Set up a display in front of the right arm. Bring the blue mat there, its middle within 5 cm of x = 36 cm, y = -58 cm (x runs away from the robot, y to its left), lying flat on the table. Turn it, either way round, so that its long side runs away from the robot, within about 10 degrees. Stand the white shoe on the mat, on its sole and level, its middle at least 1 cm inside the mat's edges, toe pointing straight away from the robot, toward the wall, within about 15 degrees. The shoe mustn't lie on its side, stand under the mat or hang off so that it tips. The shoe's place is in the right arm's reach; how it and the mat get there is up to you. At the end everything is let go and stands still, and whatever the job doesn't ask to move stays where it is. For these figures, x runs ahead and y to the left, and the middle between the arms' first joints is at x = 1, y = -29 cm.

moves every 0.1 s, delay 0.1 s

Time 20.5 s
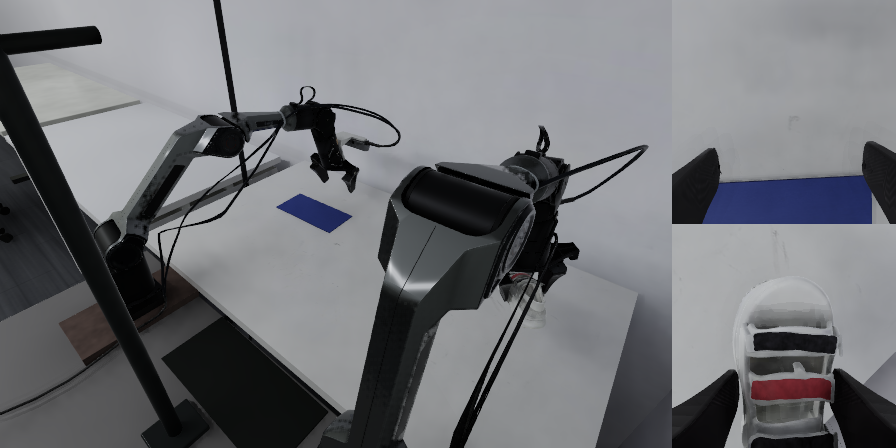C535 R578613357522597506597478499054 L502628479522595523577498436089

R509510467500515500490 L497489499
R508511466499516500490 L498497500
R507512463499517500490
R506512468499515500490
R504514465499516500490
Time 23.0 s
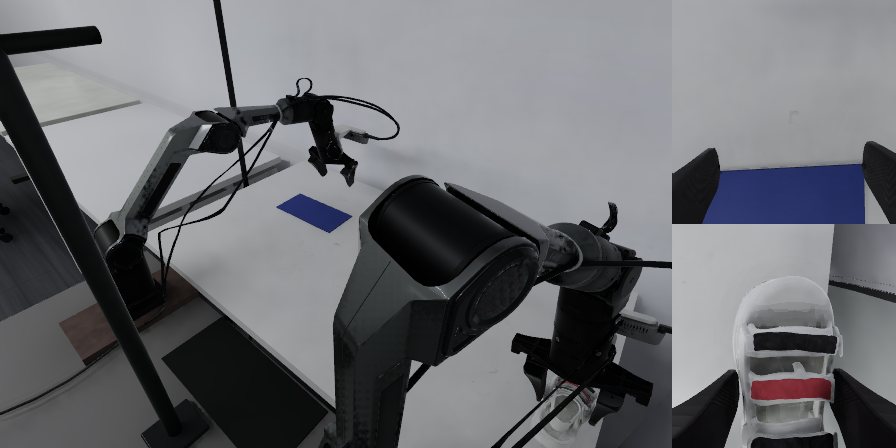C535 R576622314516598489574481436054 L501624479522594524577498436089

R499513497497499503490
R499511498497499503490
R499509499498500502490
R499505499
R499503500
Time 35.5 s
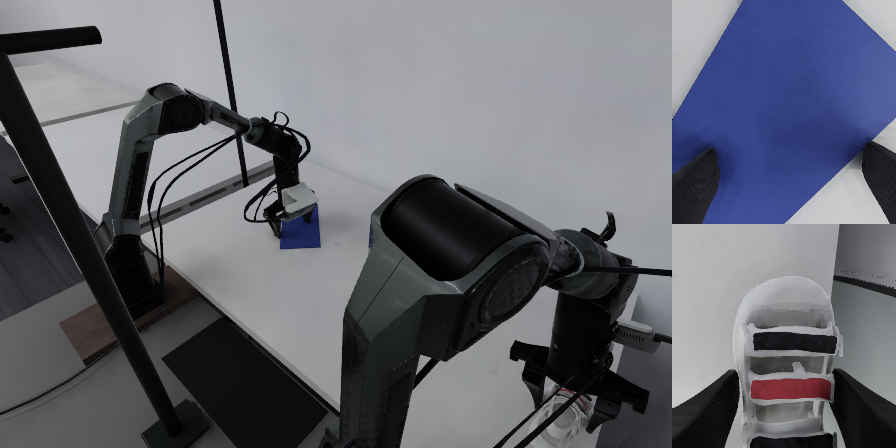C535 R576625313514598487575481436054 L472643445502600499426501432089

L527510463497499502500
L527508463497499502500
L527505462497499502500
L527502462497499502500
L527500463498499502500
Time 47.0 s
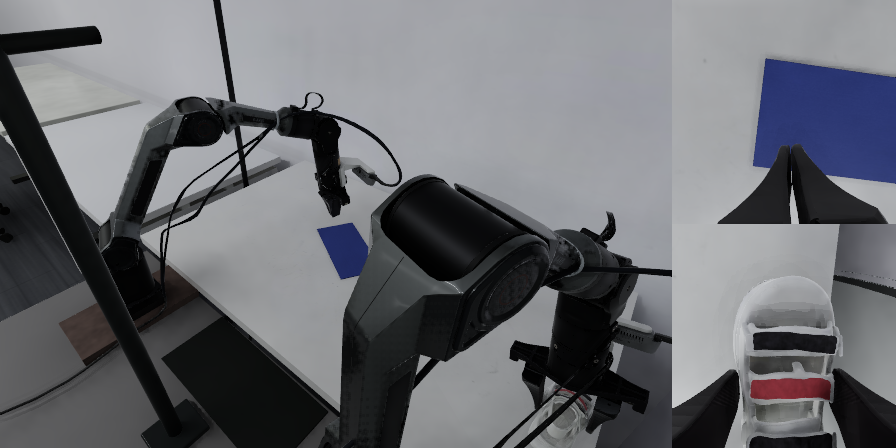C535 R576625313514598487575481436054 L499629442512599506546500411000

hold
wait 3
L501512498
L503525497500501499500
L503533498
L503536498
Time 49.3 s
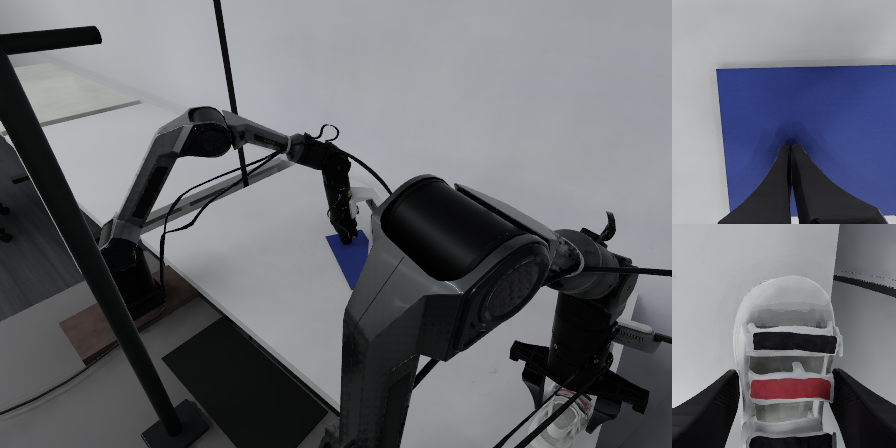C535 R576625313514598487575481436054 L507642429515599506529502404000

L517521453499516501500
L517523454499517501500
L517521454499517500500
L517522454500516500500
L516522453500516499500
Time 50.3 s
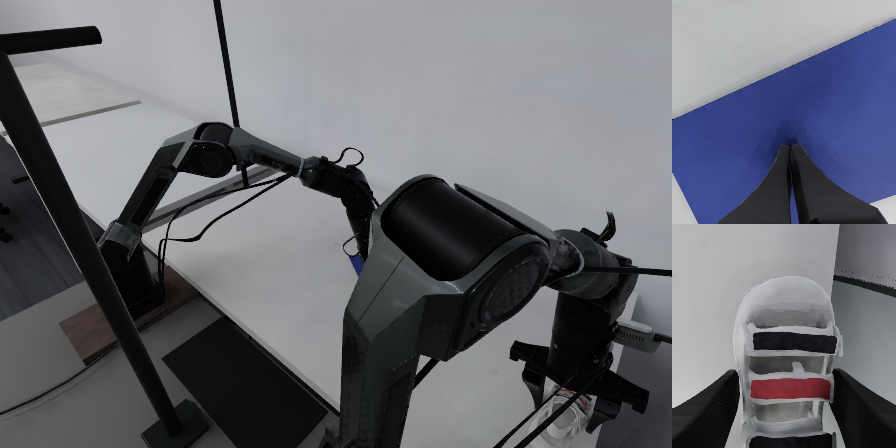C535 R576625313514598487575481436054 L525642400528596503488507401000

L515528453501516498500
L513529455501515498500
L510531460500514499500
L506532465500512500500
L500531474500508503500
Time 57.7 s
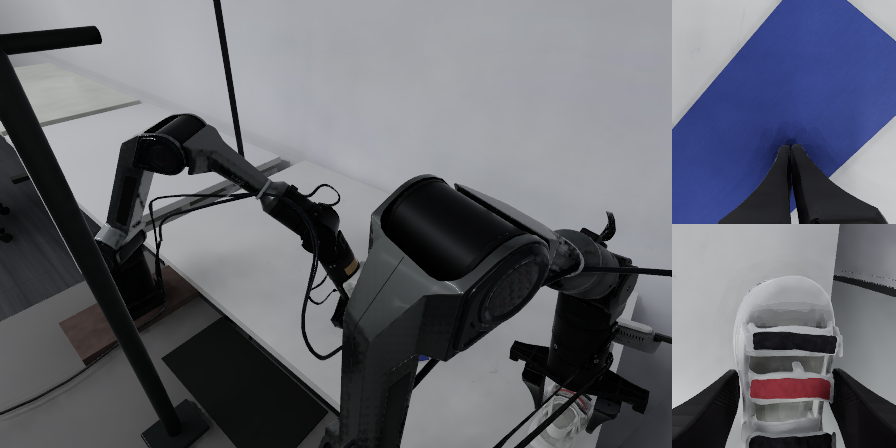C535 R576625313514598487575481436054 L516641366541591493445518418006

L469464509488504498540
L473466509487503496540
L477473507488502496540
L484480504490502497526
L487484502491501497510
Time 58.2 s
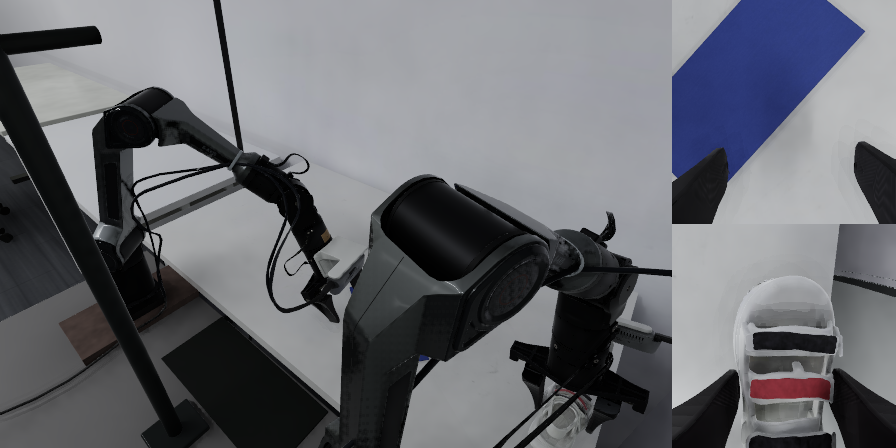C535 R576625313514598487575481436054 L504632370540589479442507419082

L489487502492501497500
L489489501493500497500
L492490501493500497500
L494491501494500498500
L495491501494500498500
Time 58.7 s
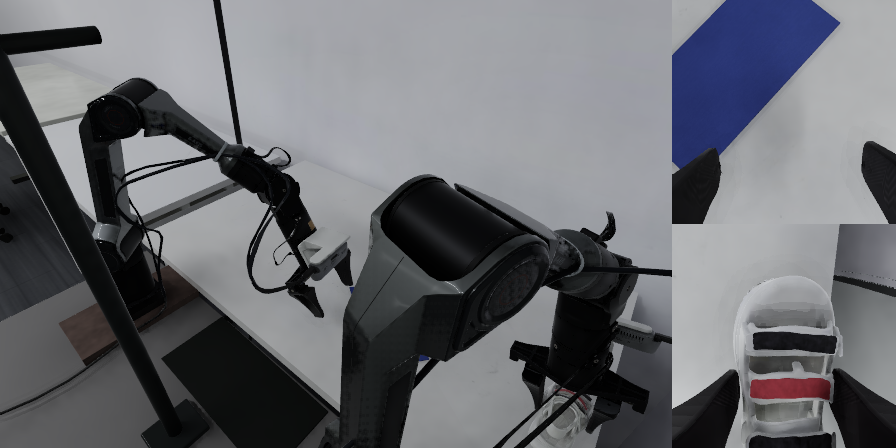C535 R576625313514598487575481436054 L498630371542586472441502419088

L495491500494499498500
L494492499494500498500
L496492498494500498500
L499493497495500499500
L501493497496500499500
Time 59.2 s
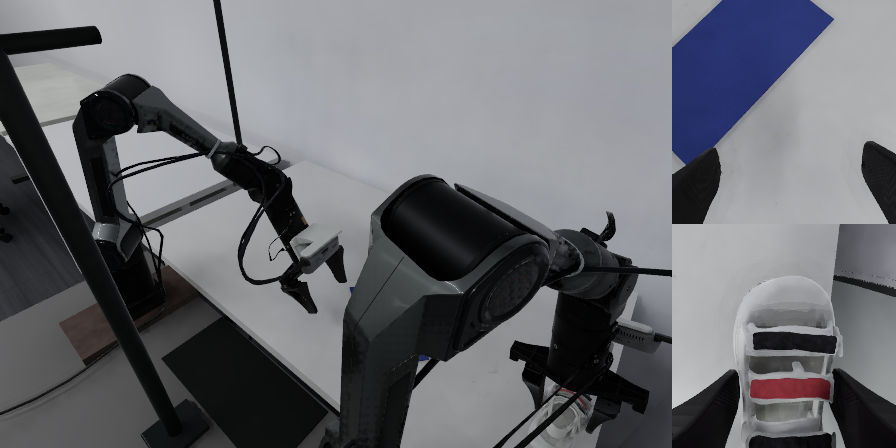C535 R576625313514598487575481436054 L496629372544584469441500419088

L502493497496500499500
L502493496497500500500
L502493496497500500500
L502494496497500500500
L502495498
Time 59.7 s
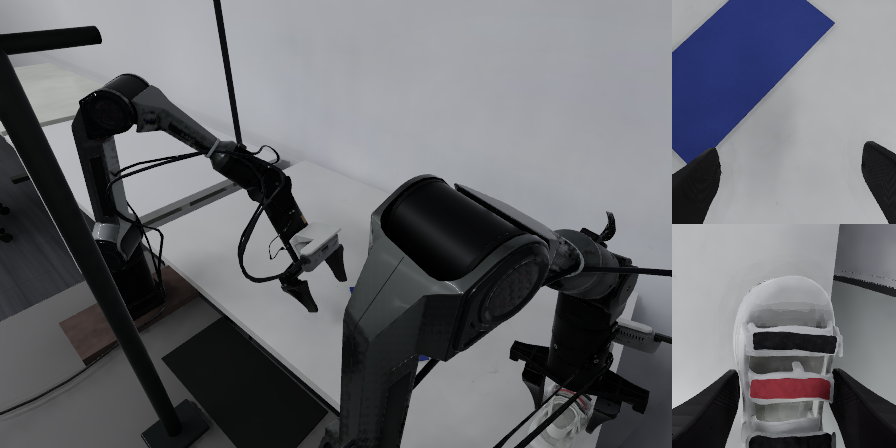C535 R576625313514598487575481436054 L496629372545584468442500419088

L501497498
L501498499
hold
hold
hold
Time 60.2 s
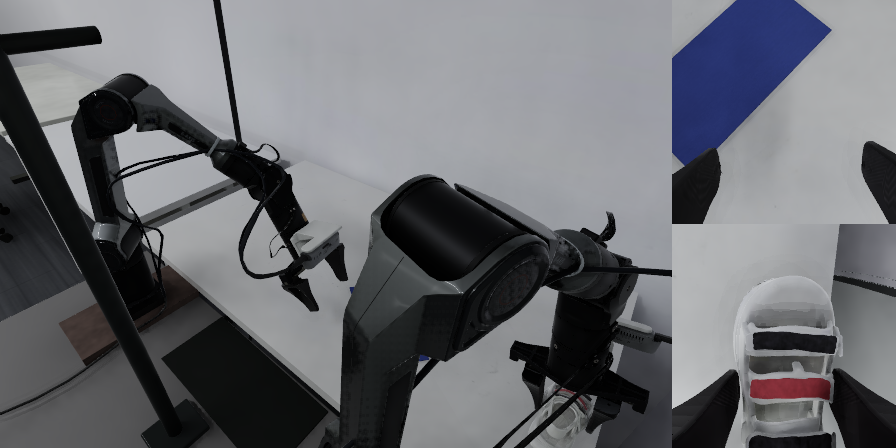C535 R576625313514598487575481436054 L496628372545583467442499419088

hold
L500512500
L501524501
L500532501
L498537503
L497531503
L496526502
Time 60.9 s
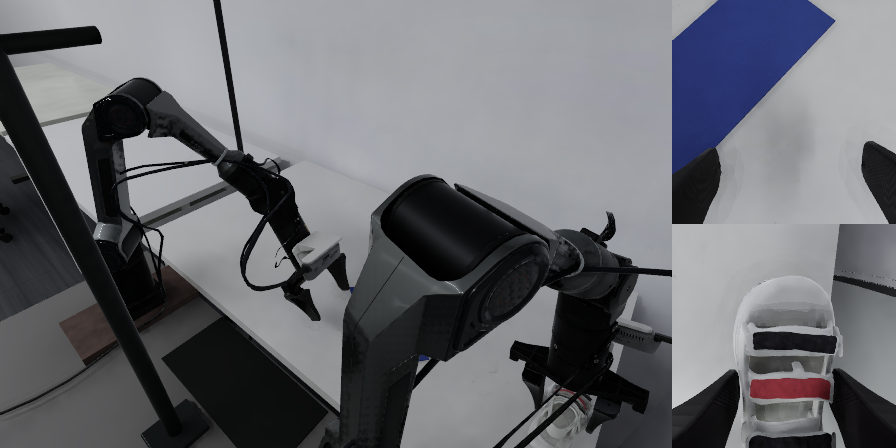C535 R576625313514598487575481436054 L497634371546582466441500419088

L495521501
L495519500
L493519500500500503500
L491519500500500504500
L498517503500501503500
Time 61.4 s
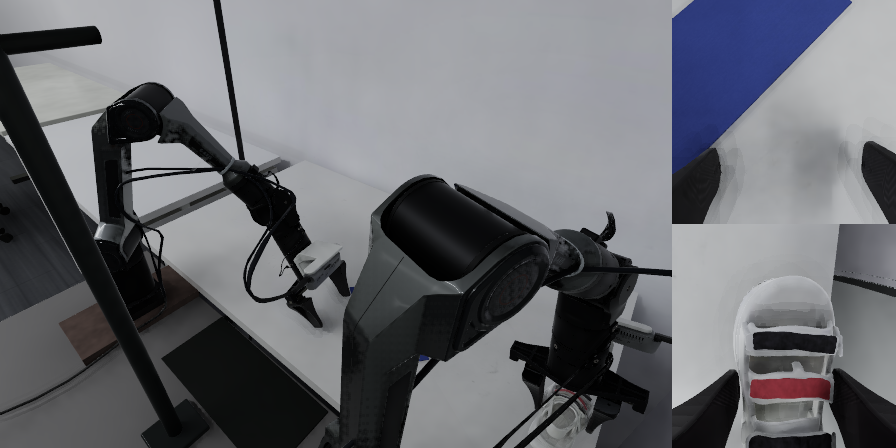C535 R576625313514598487575481436054 L498640372547582467442501418088

L505514506
L514511508500502501500
L519508508499504499500
L520508508499505500500
L520509508498506500500
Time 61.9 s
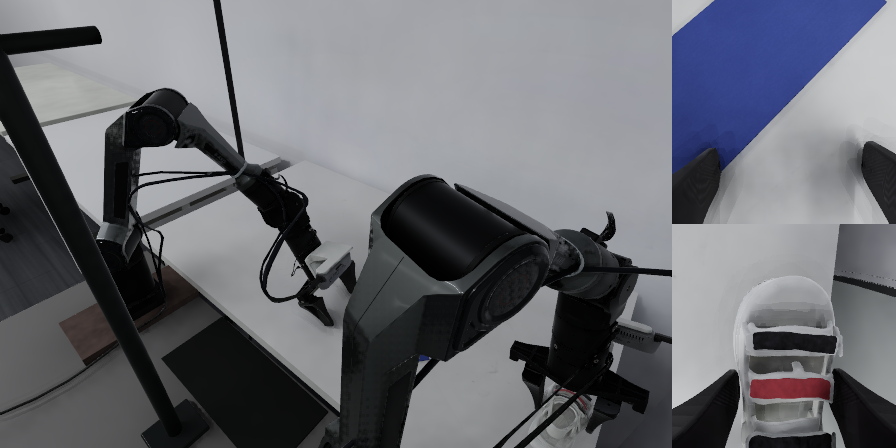C535 R576625313514598487575481436054 L504642376549581467442501418088

L522510508498506500500
L522509507498506500500
L521509506498506501500
L522511504498506501500
L524513501499505501500
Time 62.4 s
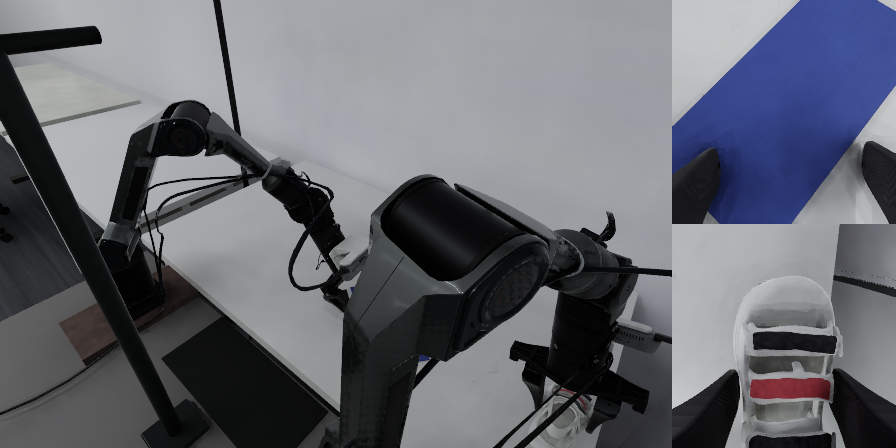C535 R576625313514598487575481436054 L517642379550578462438502422088

L524513499498505501500
L524515498499504502500
L523516496499504503500
L523517494500504503500
L521517493500503504500
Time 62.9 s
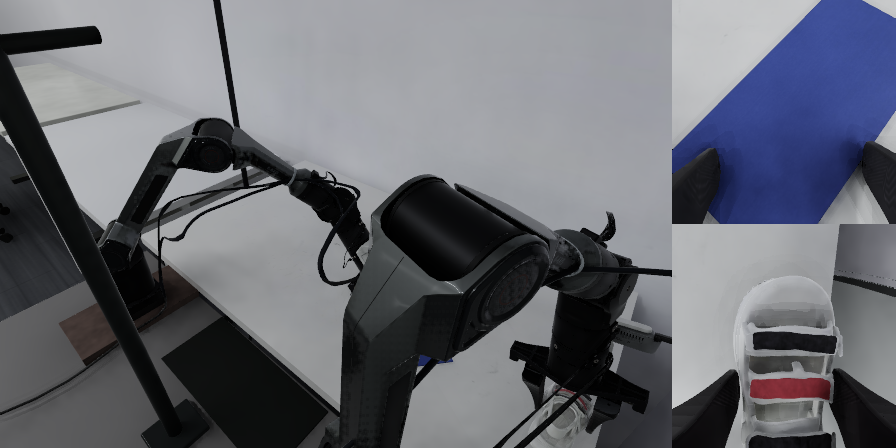C535 R576625313514598487575481436054 L531642379551574457435501424088

L520517490500503504500
L518516488500503505500
L517516485500503505500
L517518482500502505500
L516519477499502505500
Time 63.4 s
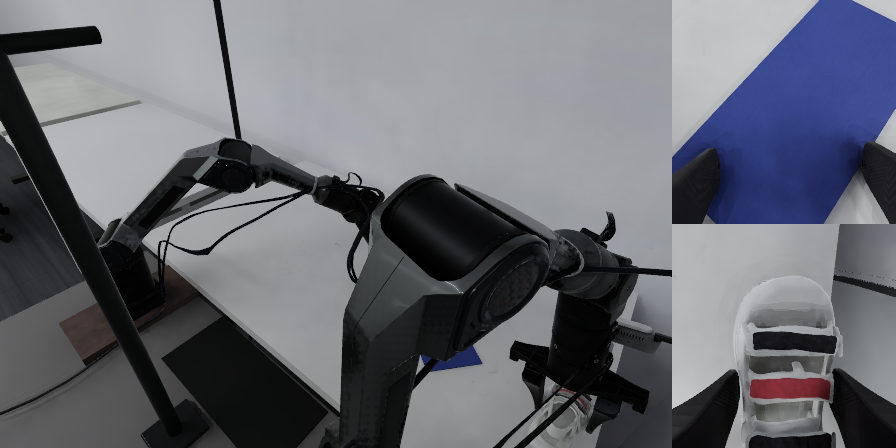C535 R576625313514598487575481436054 L543642377551574455433501426088

L514518475499502505500
L510517474498502505500
L506518475498502506500
L503518477498501506500
L498518482499501506500
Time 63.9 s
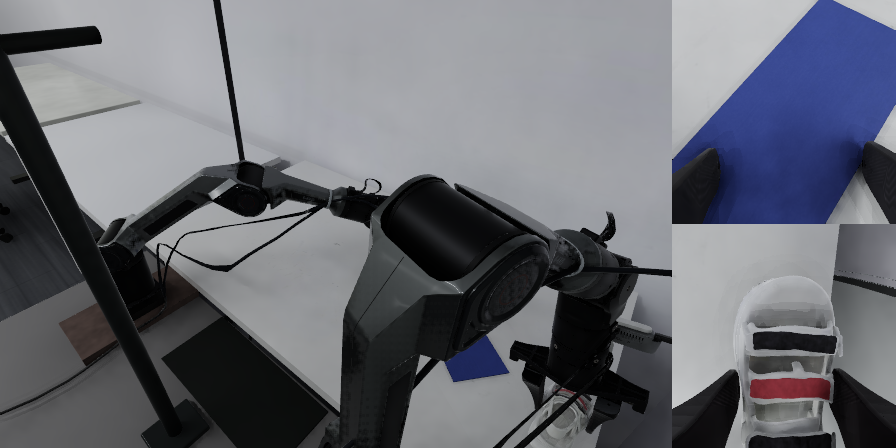C535 R576625313514598487575481436054 L552642371552572454432501426088

L496518483499501506500
L495517484499501506500
L496517483498501506500
L496517483498501506500
L496516483498501506500
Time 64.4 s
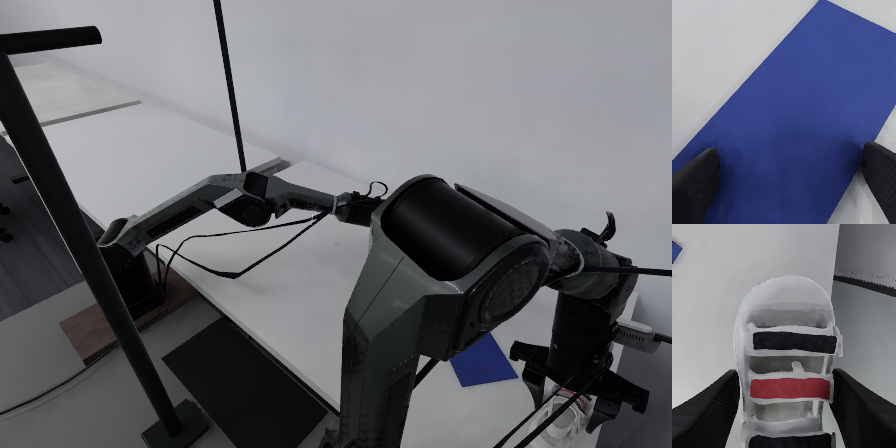C535 R576625313514598487575481436054 L555642369552572453432501426088

L496517483499501506500
L495517484499501506500
L493517486499501506500
L491517488499501506500
L490516489499501506500
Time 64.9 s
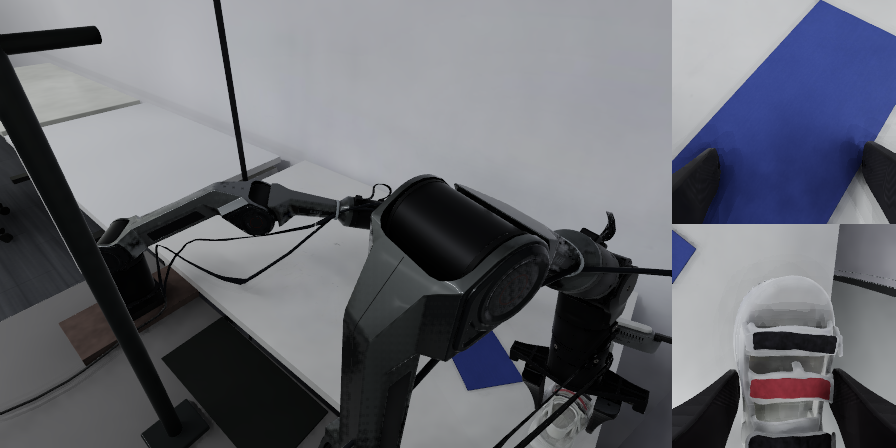C535 R576625313514598487575481436054 L557642367552572453432501427088

L490516489499501506500
L500500500500500500500
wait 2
L498502498
L498502498
L498502498
L498502498
L498502498
L498502498
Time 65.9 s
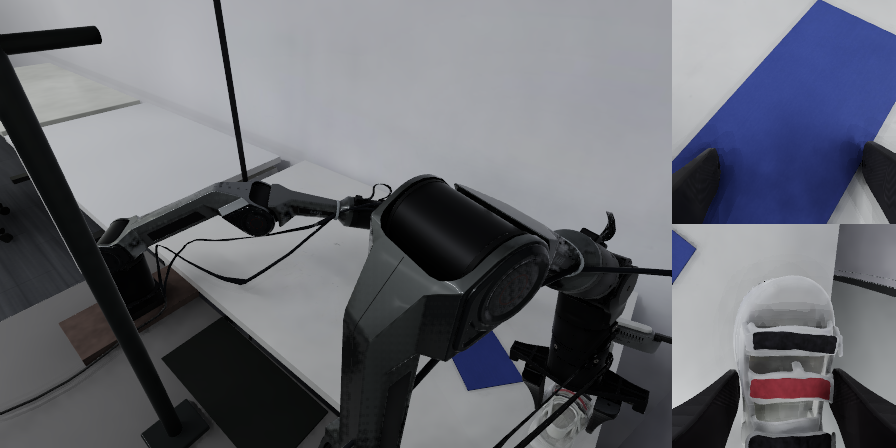C535 R576625313514598487575481436054 L557642367551572453431501427088

L498502498
L499502498
L499502499
L491509500500500504500
L485518500500501507500
L479523501500501508500
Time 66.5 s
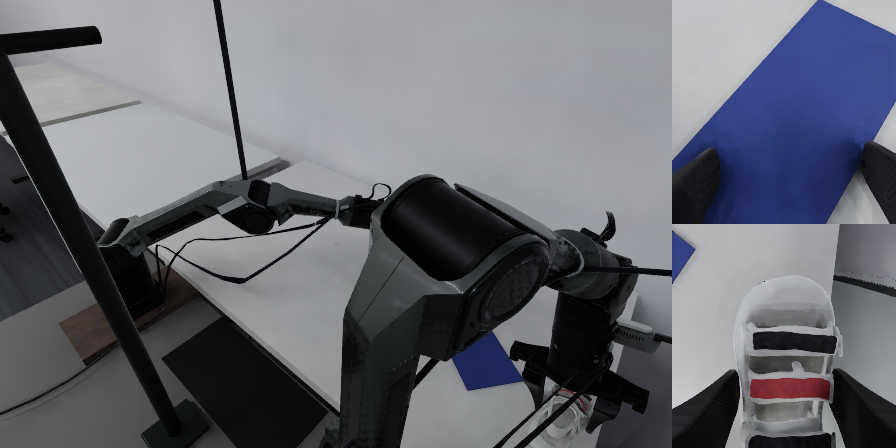C535 R576625313514598487575481436054 L556642367551572453432501427088

L475528502500502510500
L468526504500502510500
L462524506500502510500
L458524507500501509500
L457522508500500509500
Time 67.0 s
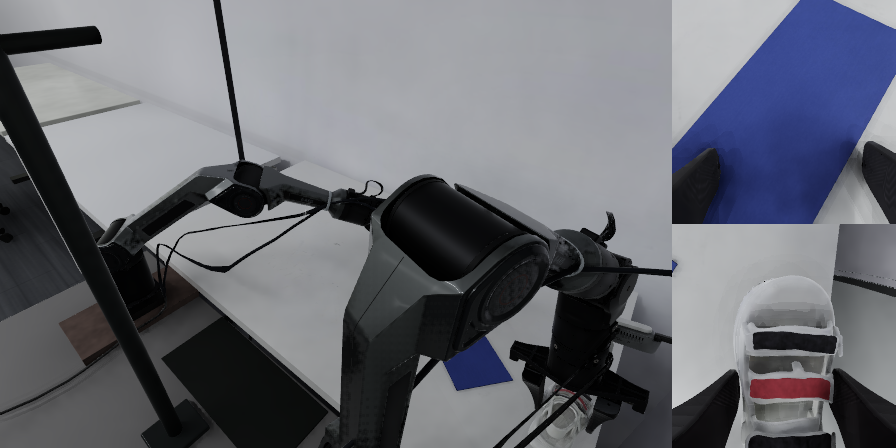C535 R576625313514598487575481436054 L548642367548574453430500428088

L457520510500500508500
L458520510500500508500
L459520510500500508500
L460518510501500507500
L470519508500500507500
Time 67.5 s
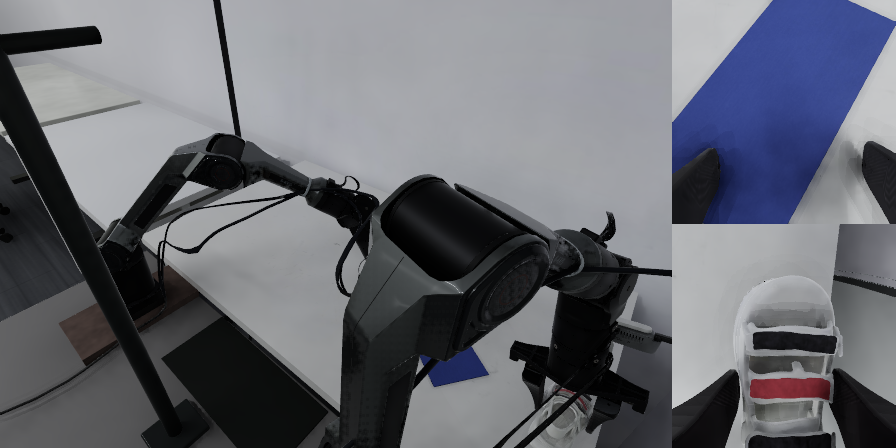C535 R576625313514598487575481436053 L535641370546576454430499428089

L473518507500500506500
L473517507500500506500
L472518507500500506500
L479518506500500506500
L481517505500500506500
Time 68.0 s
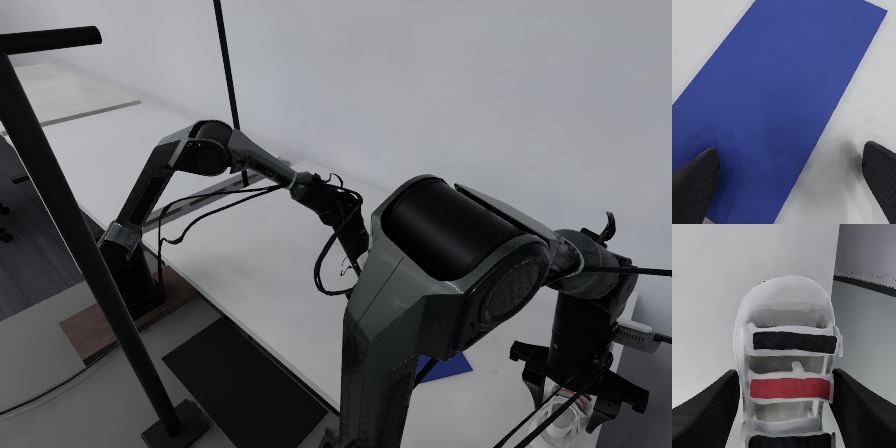C535 R576625313514598487575481436053 L527641371545578456430499428089

L482517505500500506500
L481517505500500506500
L482517505500500506500
L482517505499500506500
L482516505499500506500
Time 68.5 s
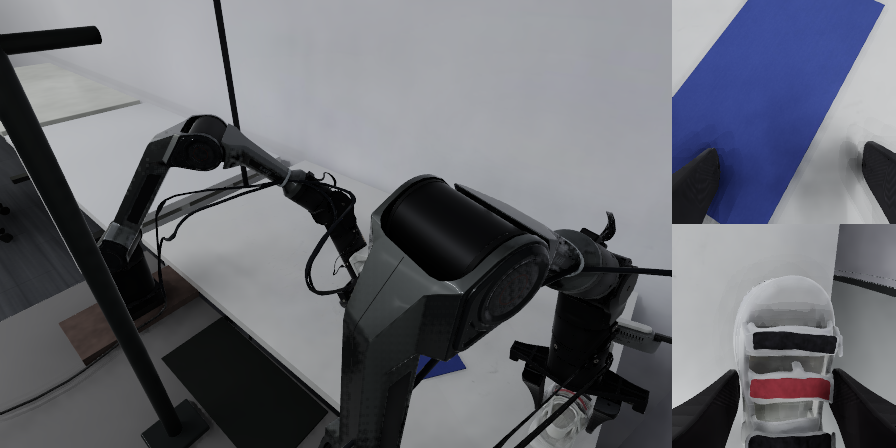C535 R576625313514598487575481436053 L523642372544579457431499428089

L484517504499500505500
L486517503499500505500
L489517503499500505500
L490517503499500506500
L490517503499500506500
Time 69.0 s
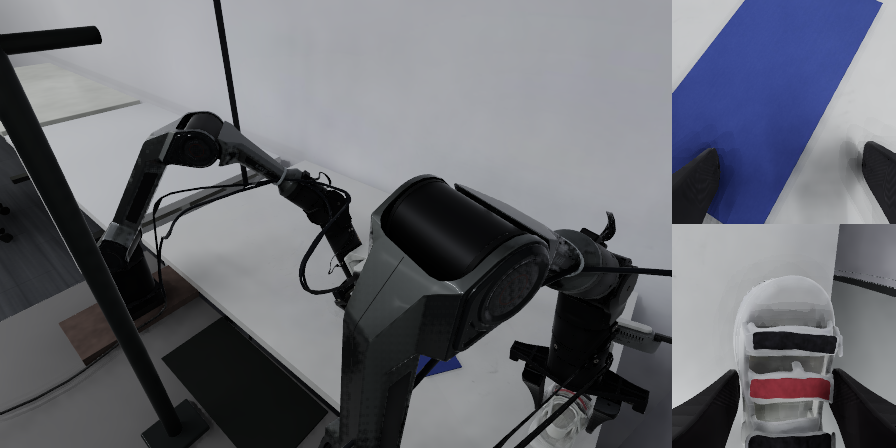C535 R576625313514598487575481436053 L521642372544579457431499428089

L500500500500500500500
hold
L499502501
L500502502
L500502502
L500502502
L500502501
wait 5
L500494500
L500487500
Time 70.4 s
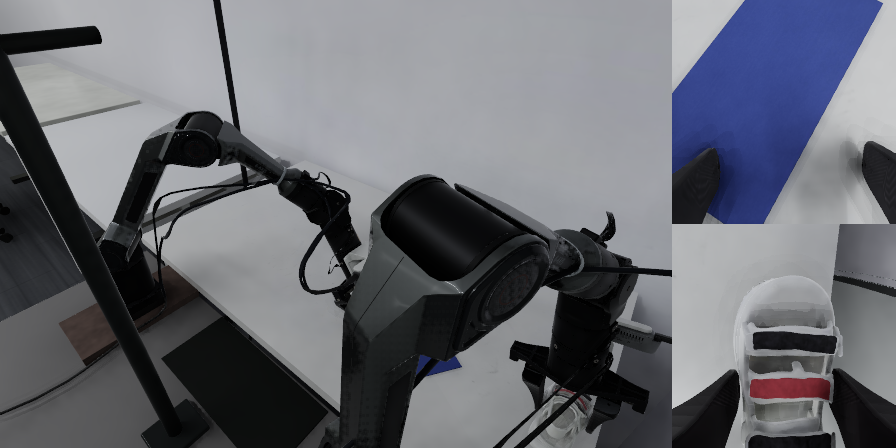C535 R576625313514598487575481436053 L521642373544579457431499427089

R492500510500497500490 L494478510500496501500
R484500519500495500490 L490469520501492500500
R478499526500493500490 L488461528502489499500
R477498527500493500490 L488457531503487497500
R477497527500493499490 L485458532503486497500
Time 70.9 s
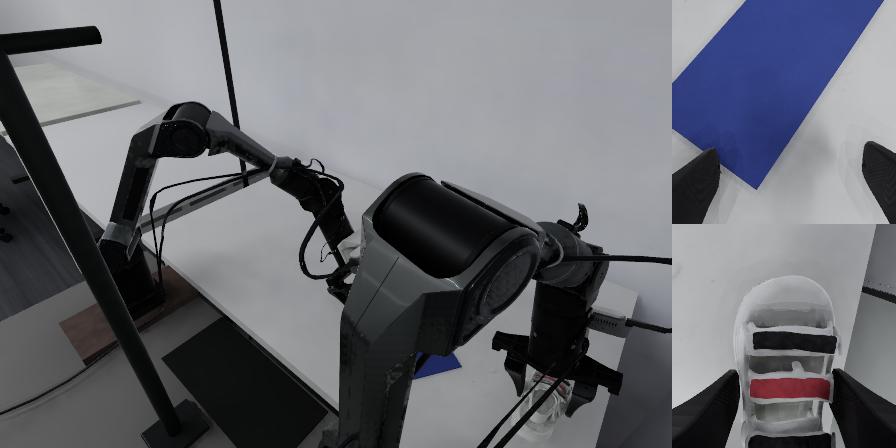C535 R571625320514598487579481441053 L516636378543581461438496422089

R477497527500493499490 L483462532503486498500
R484498517500496499490 L491471524502490497500
R483498516500495500490 L490473524503489497500
R481498519499494500490 L485472526503488497500
R477498523499492500490 L481470530503485497500
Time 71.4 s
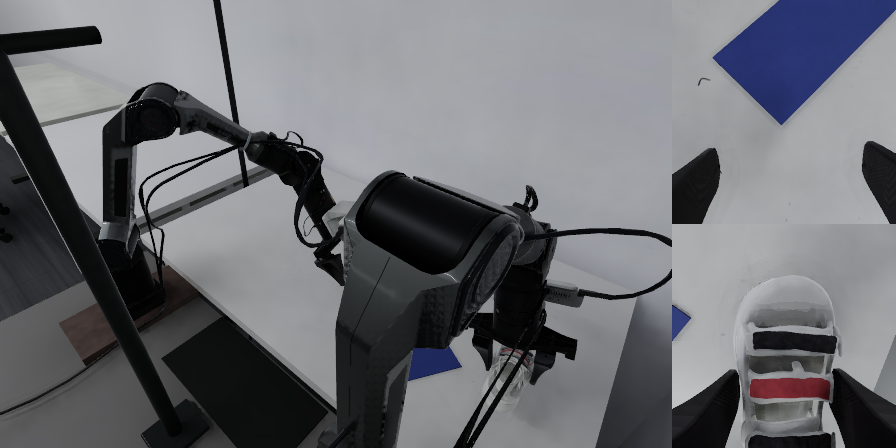C535 R564625330516598490584481449053 L509627388547583470452495412089

R476498526499491500490 L479470533504484497500
R476498528500490499490 L477471533504483497500
R478497527500490499490 L478474532504484497500
R479498529500489499490 L477476532504483496500
R478498531499487499490 L476477532504482496500
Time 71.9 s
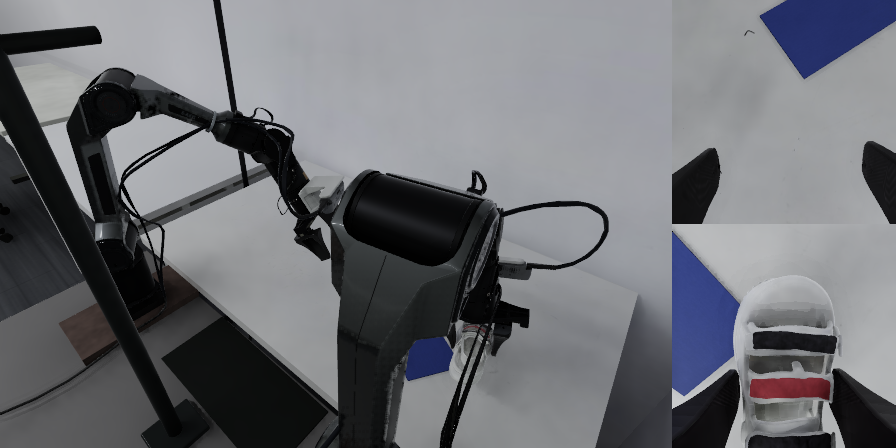C535 R553625342518598492590481462053 L497618399550584481472495404089

R480499528499488500490 L478479529505484496500
R480500527499486500490 L477480530505483496500
R480500528499484499490 L475481531506482495500
R482500524499486499490 L478483528505483495500
R484501522500484500490 L477484528506483495500
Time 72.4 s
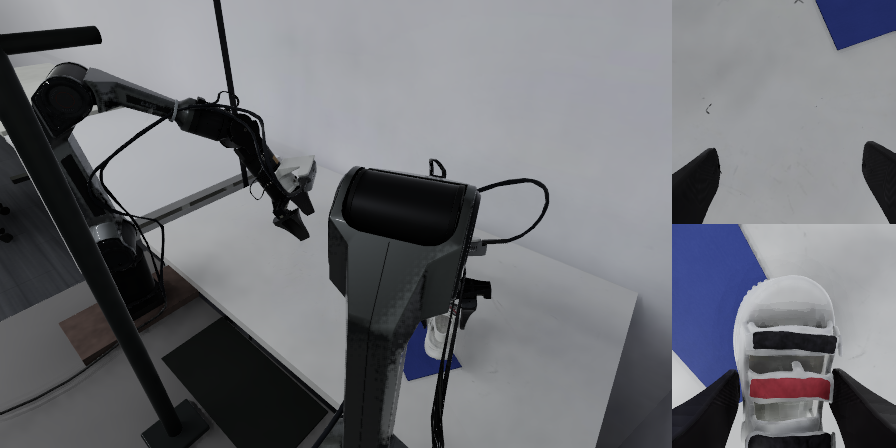C535 R544626353519598495596480480053 L483612408552585494495496400089

R486501521500482500490 L475485529506482494500
R490500518500484499490 L480487527506484494500
R490501518500483499490 L478488527507483494500
R491502518501482499490 L475488528507481494500
R494502515502484500490 L480489525507484494500
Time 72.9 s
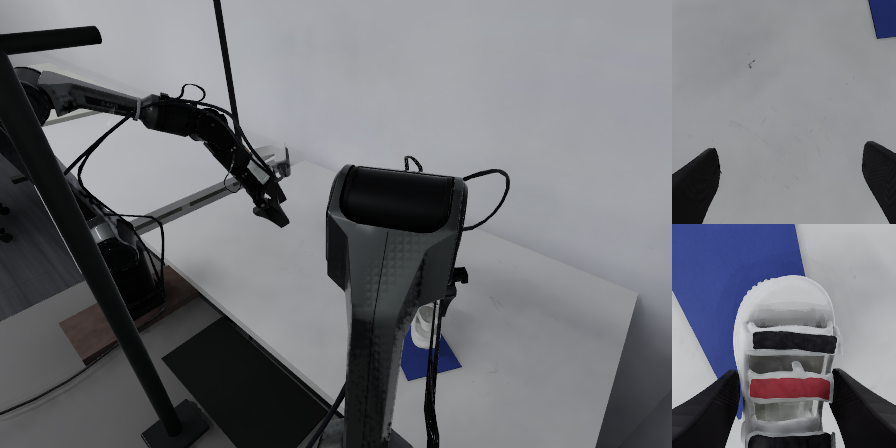C535 R538627359520598497598480502053 L470609414553585508518497402089

R495503514502483500490 L479490526507483493500
R496504512502481500490 L476491526507482493500
R496504510501484500490 L482492523507486494500
R495513507501489500490 L480492524508485493500
R495521505501492500490 L475493525508482493500
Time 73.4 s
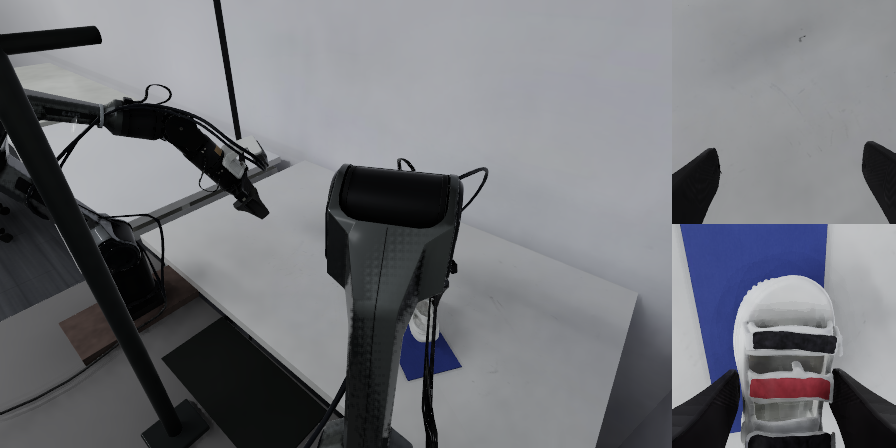C535 R537629363520598503595480524053 L457608420551583522541498409089

R497519504501495500490 L482494522508486493500
R499515503501497500490 L481496522508485494500
R500511503 L477498523508483494500
R501507502 L484497520508487494500
R501506502 L496495518507494496500
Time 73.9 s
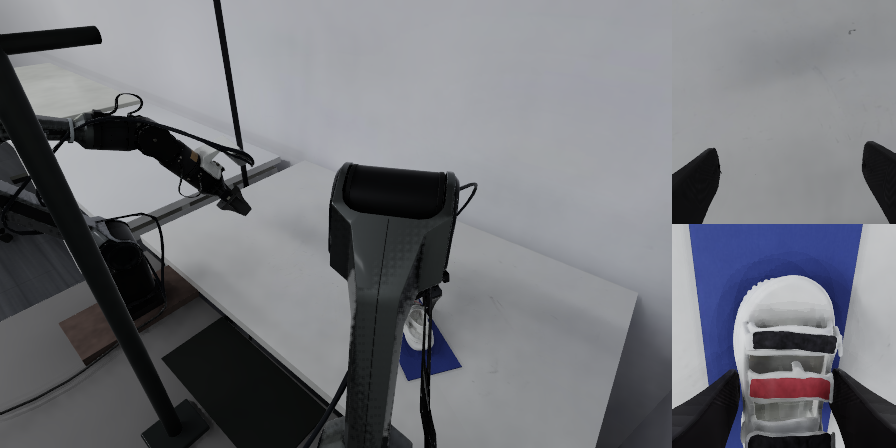C535 R535636364519598504594481528053 L444609423547581535562498422089

R501506502 L507492515507499496500
R501505501 L510491514508501497500
R500504501 L511491513507501497500
R500502501 L510492513507502497500
L510493511506502498500
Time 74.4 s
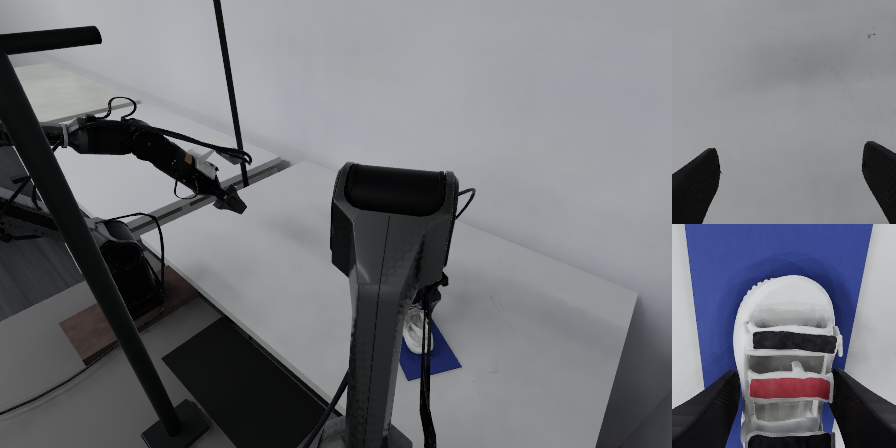C535 R535638364519598504594481529053 L442609425547579539566498425089

R501500501501500500530 L508495508505502498500
R501500501501500500530 L506496506503500498500
R500500501501500500524 L504496503
L502498501
hold
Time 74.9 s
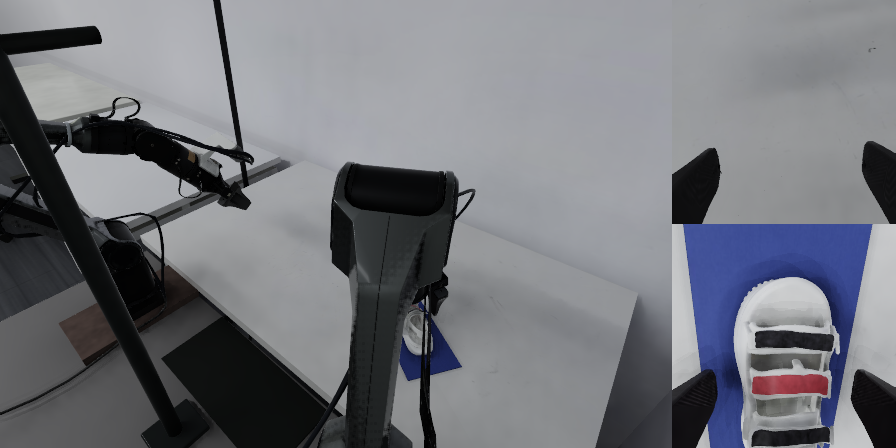C535 R535638365519598505594480529082 L444608427549576542565500424089

hold
hold
R498487499
R496475498
R493463497
R491456498
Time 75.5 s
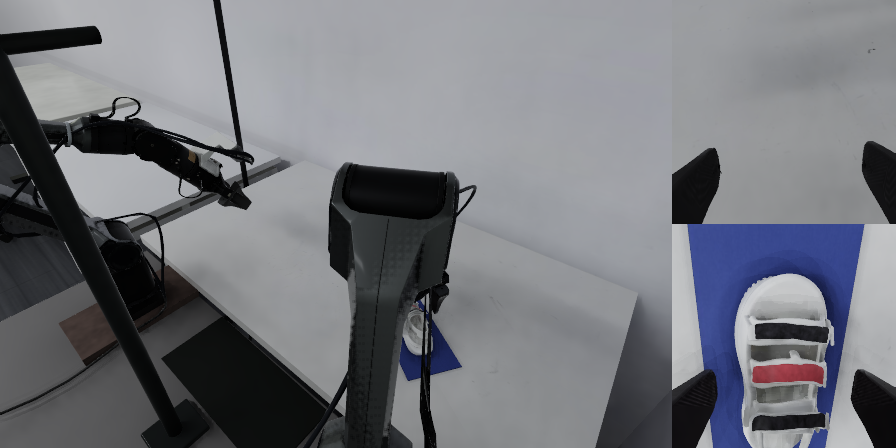C535 R535635364520598505594480528082 L444607427549576542565500424089

R490460499
R490467493
R491475488
R492480487
R493485487
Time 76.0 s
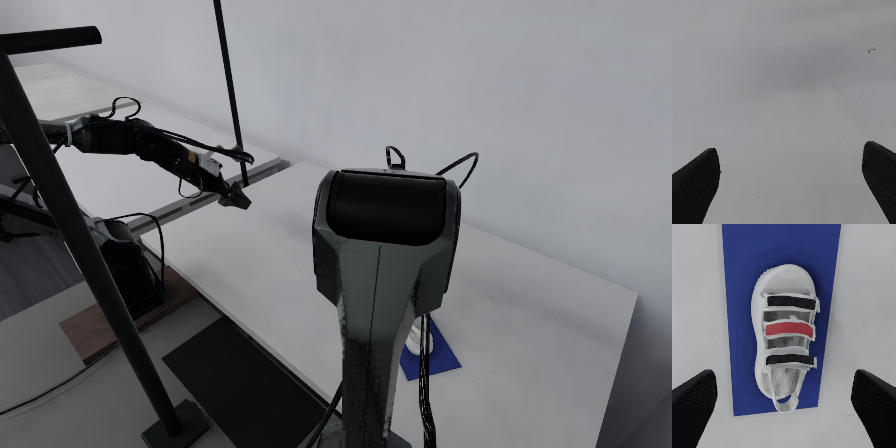C535 R532621362520598506594479528082 L444607427549576542565500424089

R493490487
R494493489
R494494491
R494494491
R494494491
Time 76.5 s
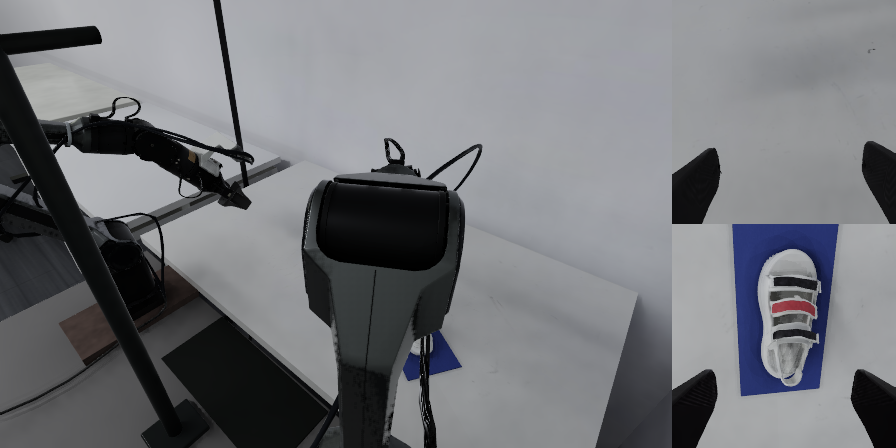C535 R531617359520598507594479527082 L444607427549576542565500424089

R495494491
R496496493
R496498495
R496500497
R497501497
